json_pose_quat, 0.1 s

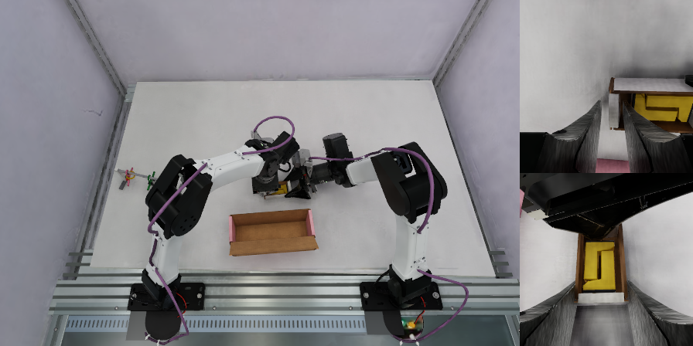R 313 -24 18, -9 95 -30, 100 9 0, 45. L 306 46 19, 35 9 -93, 11 -99 -5, 20. Camera -167 21 946, 50 4 -87, 0 -100 -4
{"right": {"position": [0.313, -0.024, 0.018], "rotation": [0.436, -0.544, -0.596, -0.399], "gripper": 0.045}, "left": {"position": [0.306, 0.046, 0.019], "rotation": [0.035, -0.982, -0.050, -0.178], "gripper": 0.020}}

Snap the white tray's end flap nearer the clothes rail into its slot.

{"right": {"gripper": 0.038}, "left": {"position": [0.308, 0.044, 0.025], "rotation": [0.022, -0.981, -0.052, -0.183], "gripper": 0.024}}
